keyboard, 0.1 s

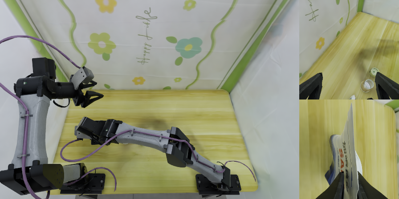R -240 777 337, -43 79 44, 0 -49 87, 13. L -195 546 408, 75 52 42, 50 -2 -87, 66. Camera 908, 2 83 56, 100 -2 0

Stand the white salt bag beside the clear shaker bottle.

R> x13
